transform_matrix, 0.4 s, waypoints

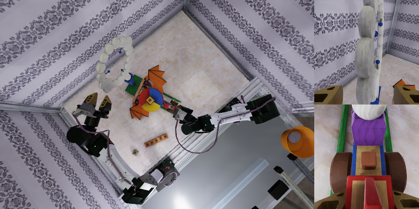R 230 -32 63, 79 11 -60, 35 -88 31, 31. L 501 227 347, 55 -83 -2, -83 -55 10, 47. Camera 259 98 950, 9 -6 -99, -65 -76 -1
right matrix: 0.496 0.351 0.794 0.230 0.454 -0.884 0.107 -0.032 0.740 0.308 -0.598 0.063; gripper: 0.031
left matrix: 0.093 -0.830 0.550 0.501 0.039 -0.549 -0.835 0.227 0.995 0.099 -0.018 0.347; gripper: 0.047

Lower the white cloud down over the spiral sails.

right matrix: 0.499 0.426 0.755 0.225 0.413 -0.882 0.225 -0.017 0.762 0.199 -0.616 0.059; gripper: 0.000
left matrix: 0.097 -0.830 0.549 0.501 0.044 -0.547 -0.836 0.227 0.994 0.105 -0.016 0.346; gripper: 0.048
